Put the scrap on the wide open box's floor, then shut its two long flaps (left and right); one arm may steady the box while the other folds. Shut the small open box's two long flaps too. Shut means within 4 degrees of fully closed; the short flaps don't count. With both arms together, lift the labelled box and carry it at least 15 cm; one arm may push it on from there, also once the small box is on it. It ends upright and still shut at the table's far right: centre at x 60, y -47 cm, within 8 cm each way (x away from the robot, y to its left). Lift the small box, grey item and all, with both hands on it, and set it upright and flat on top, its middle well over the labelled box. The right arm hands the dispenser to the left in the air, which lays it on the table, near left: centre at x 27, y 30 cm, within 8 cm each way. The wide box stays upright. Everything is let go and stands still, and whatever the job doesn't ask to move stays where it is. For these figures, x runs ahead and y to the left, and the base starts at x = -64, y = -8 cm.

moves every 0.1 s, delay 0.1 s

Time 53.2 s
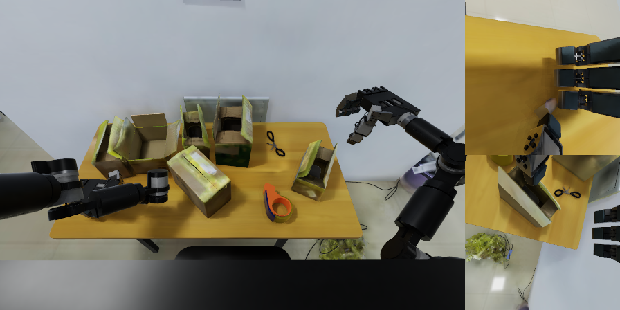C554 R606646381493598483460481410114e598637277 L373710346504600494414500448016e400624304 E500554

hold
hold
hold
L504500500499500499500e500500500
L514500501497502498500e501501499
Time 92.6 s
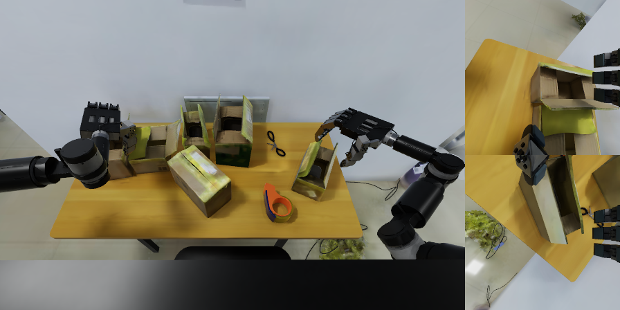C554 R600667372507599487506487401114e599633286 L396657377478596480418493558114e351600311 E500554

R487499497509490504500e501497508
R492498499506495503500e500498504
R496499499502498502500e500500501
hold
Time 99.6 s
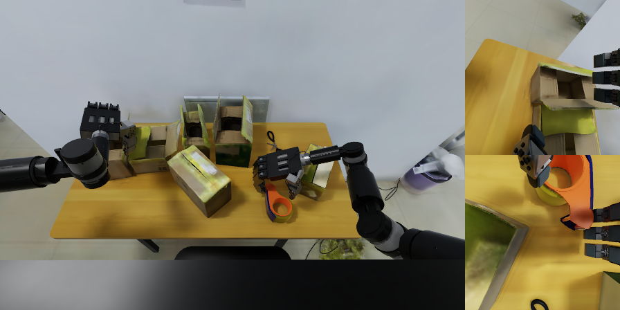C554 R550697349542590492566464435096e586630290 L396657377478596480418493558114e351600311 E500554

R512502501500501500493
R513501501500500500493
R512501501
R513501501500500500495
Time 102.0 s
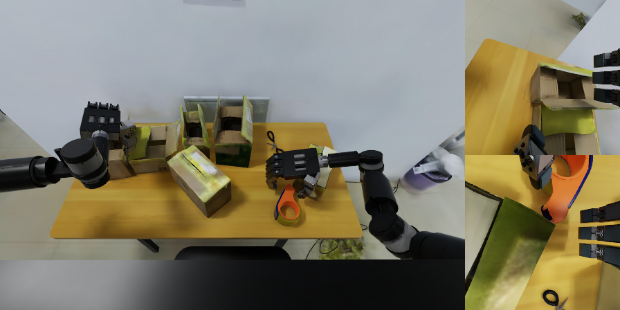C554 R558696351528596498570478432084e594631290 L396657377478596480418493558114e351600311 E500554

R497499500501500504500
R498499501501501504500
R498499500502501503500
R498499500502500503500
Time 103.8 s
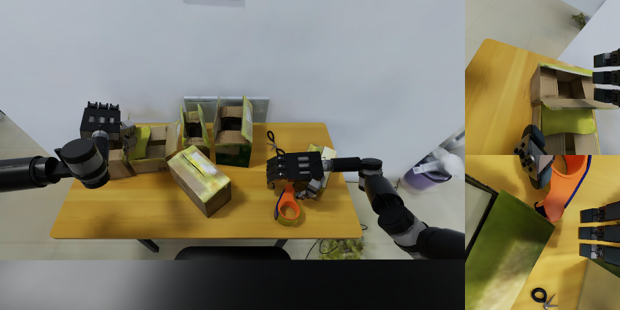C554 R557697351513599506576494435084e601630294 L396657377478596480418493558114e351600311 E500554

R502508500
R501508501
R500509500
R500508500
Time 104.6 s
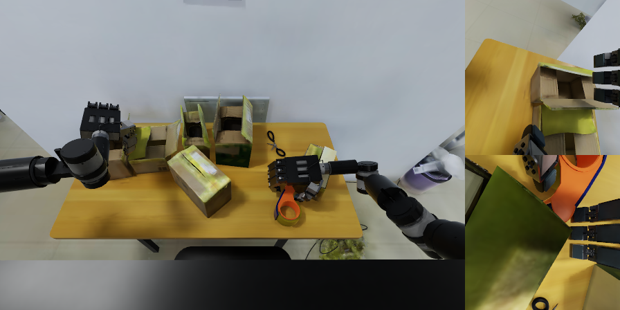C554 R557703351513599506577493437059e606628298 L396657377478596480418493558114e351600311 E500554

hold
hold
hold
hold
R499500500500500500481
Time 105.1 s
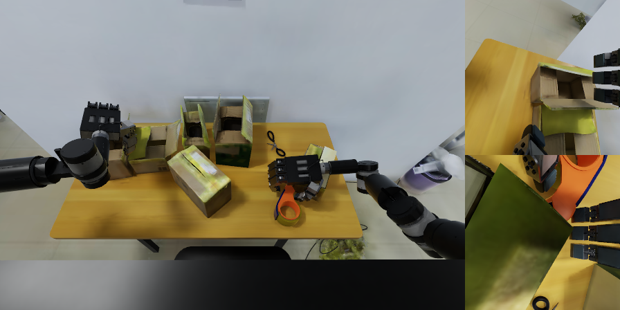C554 R557703351514599506577493437060e606628298 L396657377478596480418493558114e351600311 E500554

R500501500500500500481
hold
hold
hold
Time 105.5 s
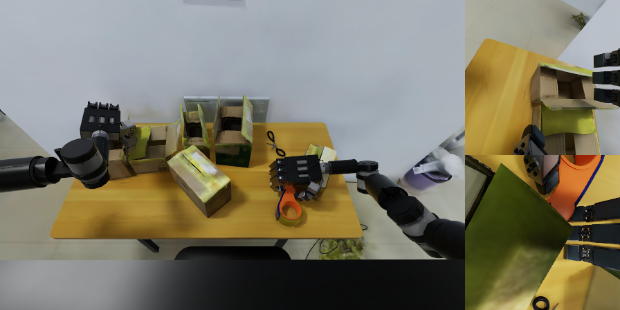C554 R557703351513599506577493437041e606628298 L396657377478596480418493558114e351600311 E500554

hold
hold
R500500499500500500481
R500500499500500500481
hold
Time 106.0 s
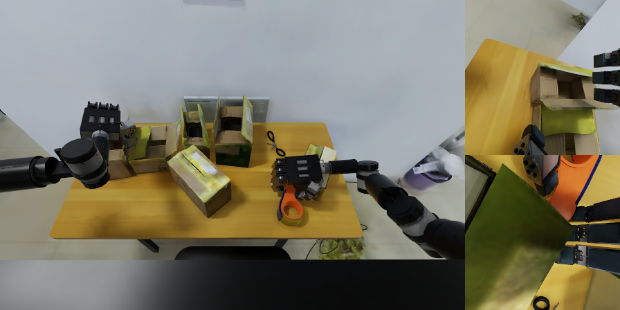C554 R558703351514599506577493437022e606628298 L396657377478596480418493558114e351600311 E500554

hold
hold
hold
hold
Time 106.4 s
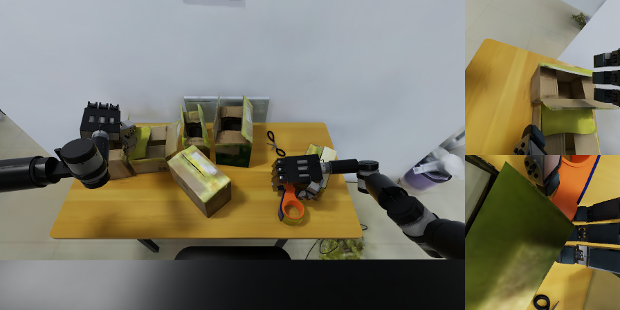C554 R558703351514599507577493437022e606628298 L396657377478596480418493558114e351600311 E500554

R500494500
R500488500
R499489500
R499489500
R499487500
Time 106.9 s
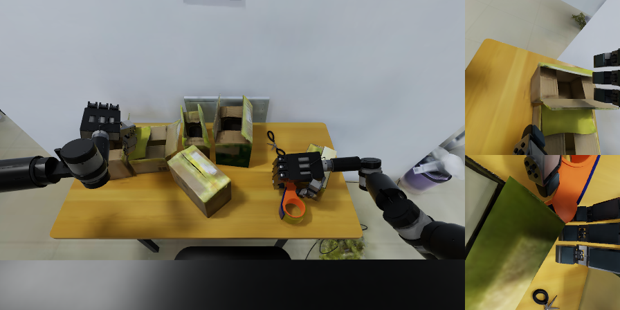C554 R558699351514599506577493437022e603629297 L396657377478596480418493558114e351600311 E500554

R499489500
R499496499
hold
hold
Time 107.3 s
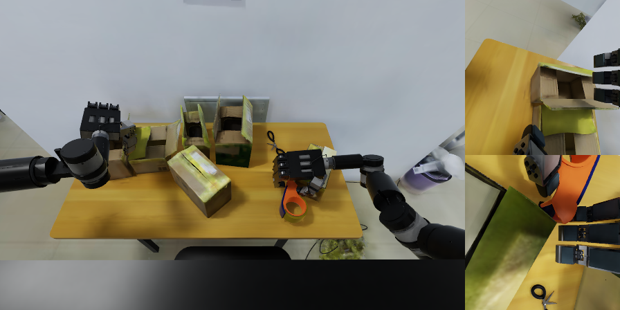C554 R558696351514599506577493437022e601630295 L396657377478596480418493558114e351600311 E500554

hold
R499502502499503499500e497502495
R494506506496511496500e490508483
R486506509494520495500e481514468
R475497510494525498500e476515458
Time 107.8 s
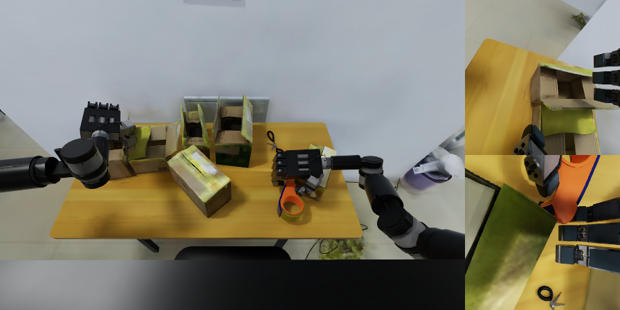C554 R556697353518598500569488429022e598632291 L396657377478596480418493558114e351600311 E500554

R468483508495525504500e476513454
R467474504496521508500e480509459
R476479501497513507500e488505473
R489491500499505503500e495502489
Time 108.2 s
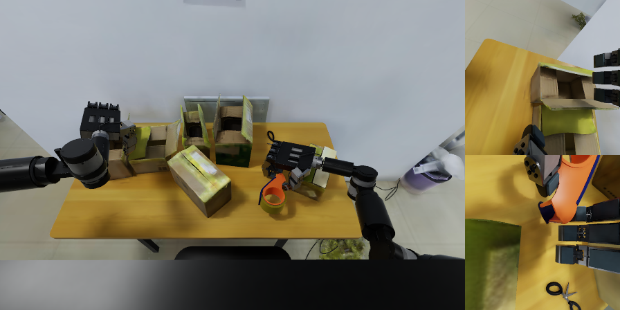C554 R545690356510599487544484411021e590636275 L396657377478596480418493558114e351600311 E500554

R498499500
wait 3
Re499500499
R499503501499502498500e499501496
R498507501499504497500e498502492
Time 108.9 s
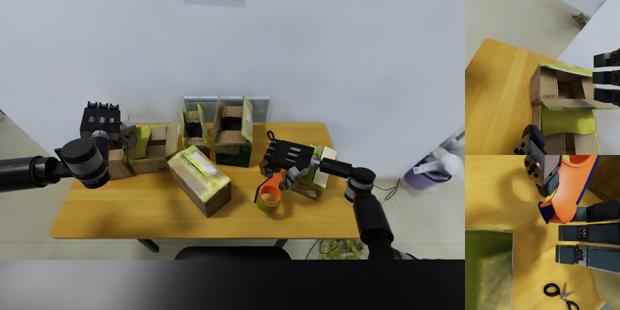C554 R543689356509599486541484410021e589637272 L396657377478596480418493558114e351600311 E500554

R499510501500506496500e496502488
R498511501499508494500e495502484
R498512502499510494500e495502482
R498512502500511493500e494501479
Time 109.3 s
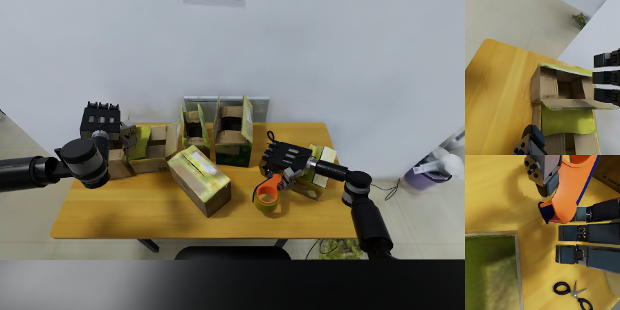C554 R543693357515598484530480407021e588637267 L396657377478596480418493558114e351600311 E500554

R498510501500512493500e493501477
R498507500501513494500e493500475
R499504500502514494500e493499473
R499500499502515495500e493498472
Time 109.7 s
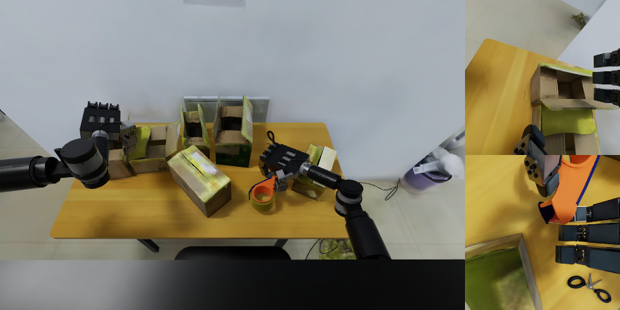C554 R543697358521596482510479403021e585637257 L396657377478596480418493558114e351600311 E500554

R499495498503516496500e494497471
R500490496504516497500e494496470
R501486495504517498500e494495470
R501483494504517499500e494494471
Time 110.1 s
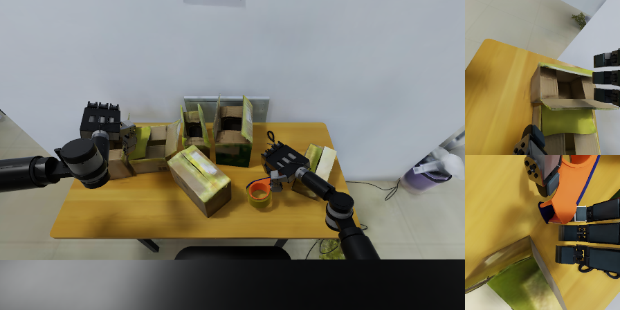C554 R543694357522596481485484402021e582636245 L396657377478596480418493558114e351600311 E500554

R502480492504516499500e494493472
R504478491504516501500e495492473
R506476491505516501500e495491475
R505476490504515502500e496491477
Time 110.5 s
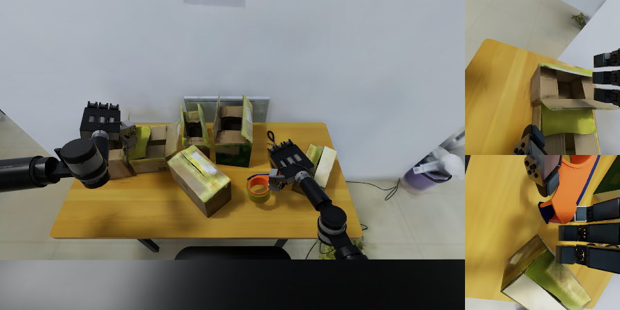C554 R544685354518597483462490408021e580633234 L396657377478596480418493558114e351600311 E500554

R505477489504513503500e497492480
R505479489503512504500e498492482
R508482491503510500500e497493485
R504485492502509503500e498494488
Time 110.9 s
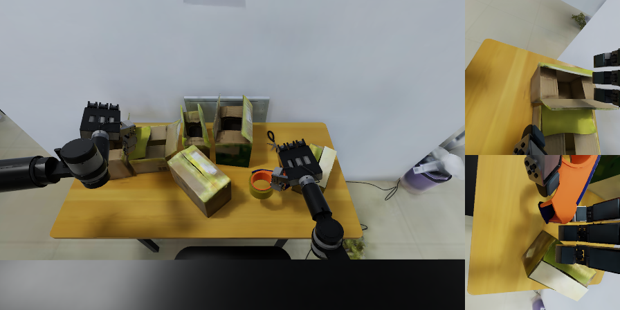C554 R547676349511598485446494416021e579630226 L396657377478596480418493558114e351600311 E500554

R504489494502506502500e499496491
R503493497501504501500e499497495
R502498499e499499499
hold
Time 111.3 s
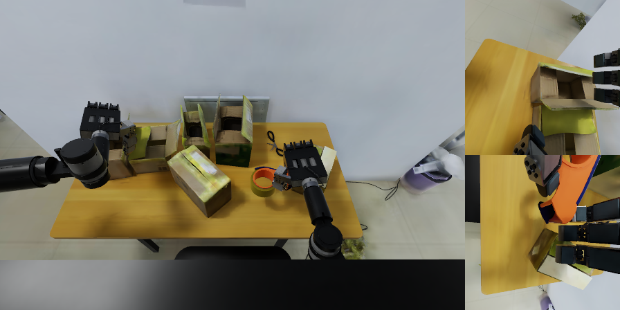C554 R548672347508599487439494421021e578628222 L396657377478596480418493558114e351600311 E500554

hold
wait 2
L504502499e503502501
L517505496501504500500e509503504
L535508493502509499500e515504508
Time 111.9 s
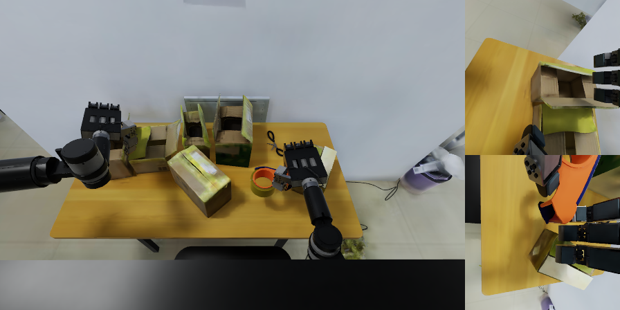C554 R548672347508599486439494421021e578628222 L398657377479596481419494558114e352600311 E500554

L550509489503513499500e522505512
L561507486505517499500e528504514
L567504483506521499500e531502516
L569500481508522499500e533500517
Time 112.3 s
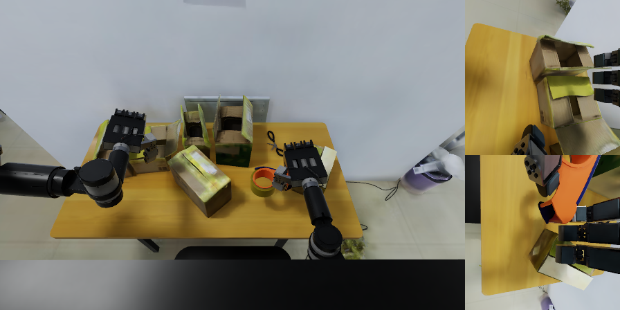C554 R548672347508599486439494421021e578628222 L420661371477597490433492574114e362602316 E500554

L567497479509522499500e535498516
L562494478509522499500e533496515
L552493480508520499500e528494513
L539493485506515499500e521494509
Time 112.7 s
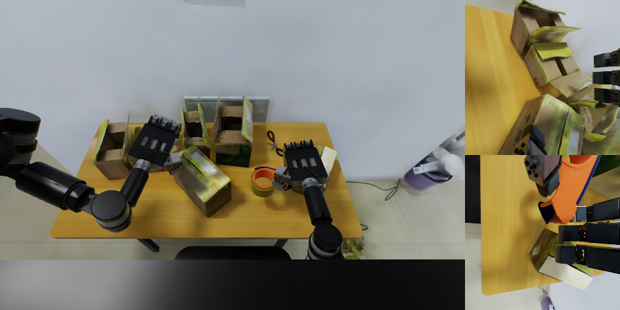C554 R548672347508599486439494421021e578628222 L447660362479597509460483590114e374601322 E500554

L523495491504509499500e513497505
L508498496502503500500e505499502
hold
hold
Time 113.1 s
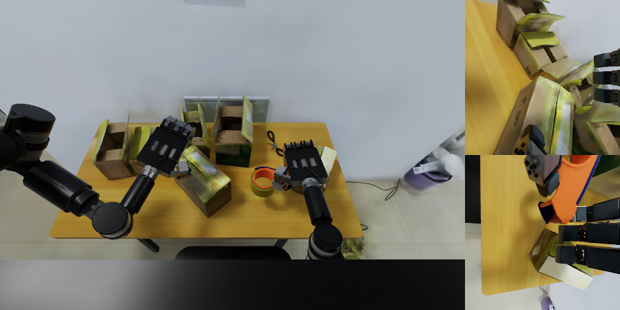C554 R548672347508599486439494421021e578628222 L455658359481597516469479593114e380600324 E500554

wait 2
L508501499499502499500e501502499
L528502496498504495500e507509496
L552502492498508491500e515518491
L572502486497511489500e522525486
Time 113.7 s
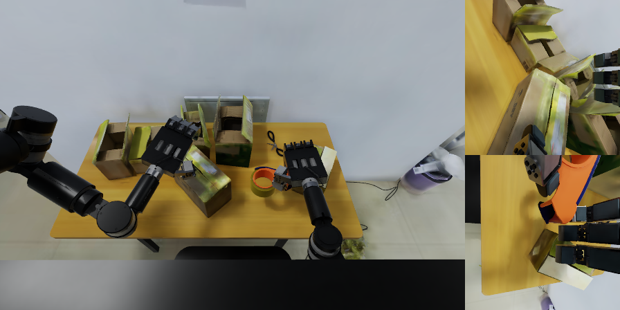C554 R548672347508599486439494421021e578628222 L463658358486598516472481594114e382602323 E500554

L582501482495512487500e526530481
L584501479494512486500e528532476
L580501479493511488500e529532473
L572503479492510489500e528529471
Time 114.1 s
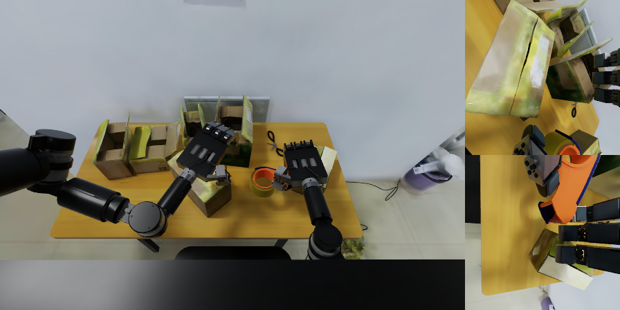C554 R548672347508599486439494421021e578628222 L497658351507599509486492599114e392614315 E500554

L560505480492509491500e525525471
L546507483493507494500e521520473
L532507487494505495500e516515478
L518505492496503497500e510509487
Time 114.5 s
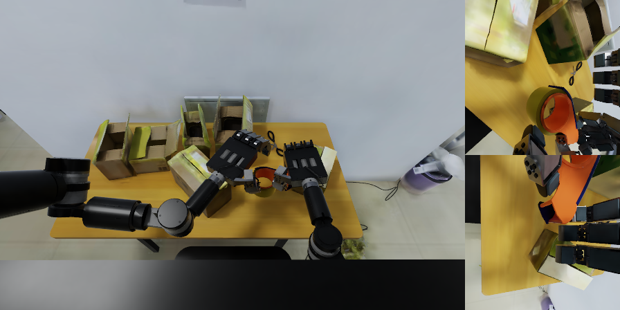C554 R548672347508599486439494421021e578628222 L520660344520598497497504600114e402623304 E500554

L507503497e505503495
L502501499
hold
hold
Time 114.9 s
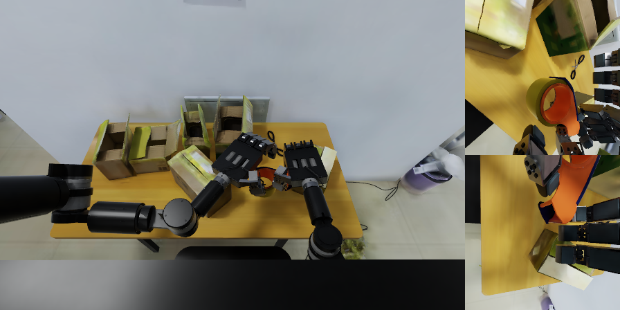C554 R548672347508599486439494421021e578628222 L523661343521598494499506600114e404625301 E500554

hold
L497505499
L494510498
L495509499
L498510499
L499513500
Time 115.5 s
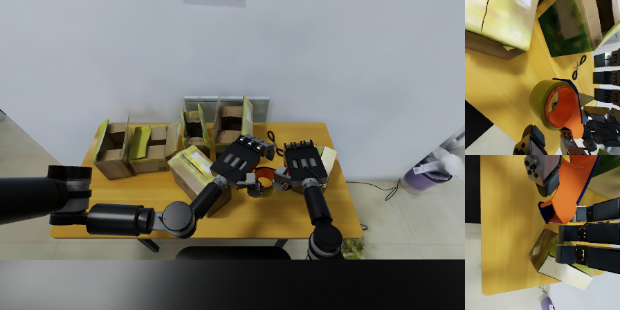C554 R548672347508599486439494421021e578628222 L521664343522597494499506600114e403626301 E500554

L500512500
Re506504502 L500511500
Re508505503 L500513499
L500511499
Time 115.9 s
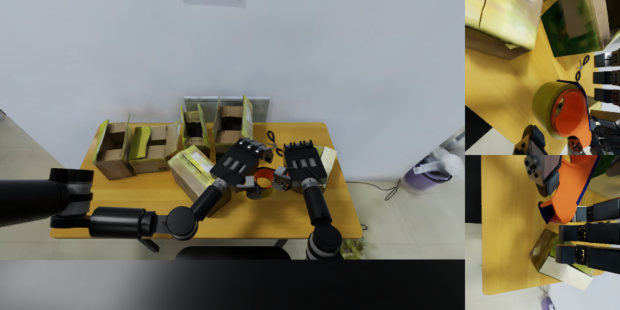C554 R548672347508599486439494421021e579628222 L521669343522597494499506600114e403627299 E500554

L500511500
L500513500
L500512500
L501505501501500500483
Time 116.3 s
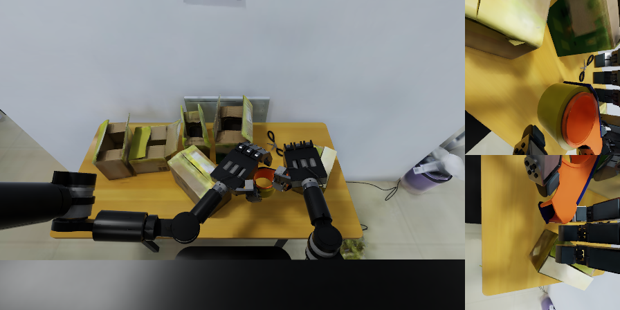C554 R548672347507599486439493421021e580629223 L521674343522597494499506600114e405628297 E500554

L501501502500500500483
Re508505503 L501500502500500500486
Re509506504 L501501503500500500482
L502500503500500500485
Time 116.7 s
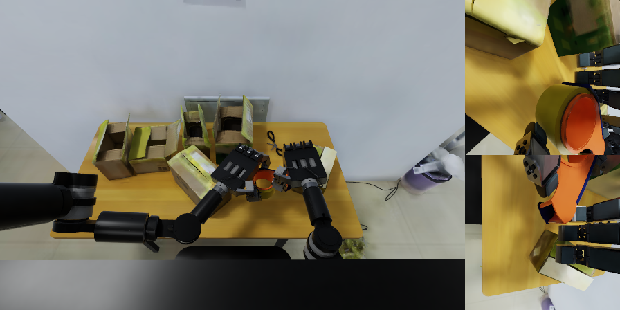C554 R547672347507599486439493421021e581630223 L521675343522597494499506600081e405628297 E500554

L502500503500500500482
hold
hold
R500500500500500500540
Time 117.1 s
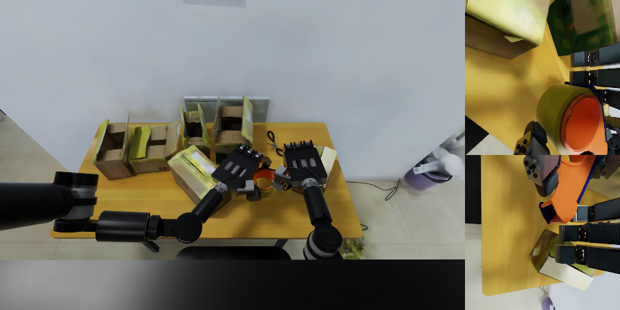C554 R548672347507599486439493421021e582630224 L522676344521598494499506600064e406628297 E500554

R500500500500500500540
R500500500500500500533
R500500499500500500519
R500500500500500500506
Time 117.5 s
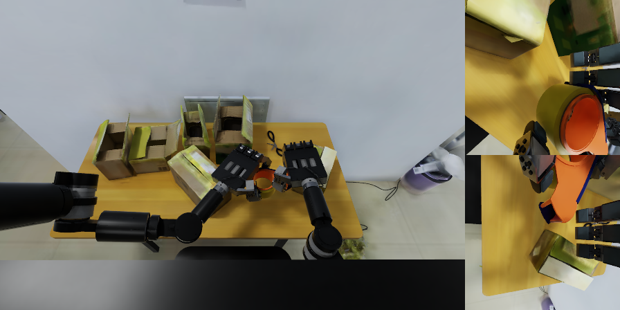C554 R548672347507599486439493421078e582630224 L522676344521598494499506600064e406628297 E500554

hold
hold
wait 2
R503496499500500500509
R507492498500500500509
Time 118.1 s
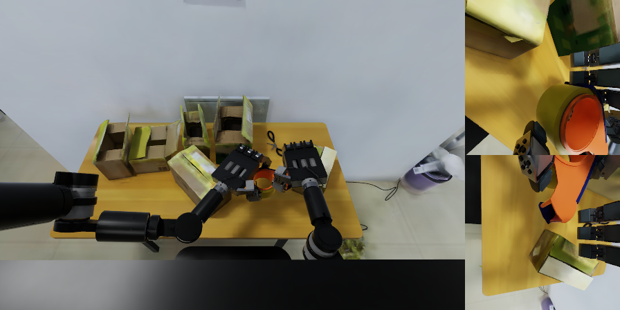C554 R548671347507599487439494421084e582630224 L522676344521598494499506600064e406628297 E500554

R506492498
R505493498500500501508e502500497
R505493498500500501509e504501498
R505493498
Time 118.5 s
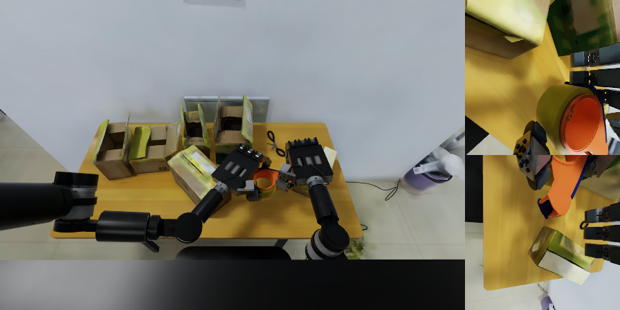C554 R550667346507599487439493421097e581629222 L522676344521598494499506600064e406628297 E500554

R504494499
R503495499500500500510
R503496499500500500509e503502500
R503496499e506503501
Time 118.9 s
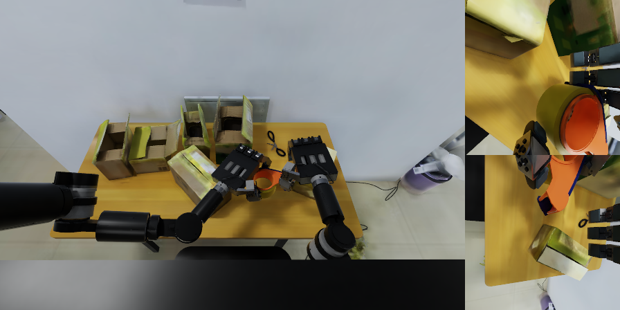C554 R552665346507599487439494421105e581628220 L522676344521598494499506600064e406628297 E500554

R503496499
R503496499
R502497499
R501498499e508505503
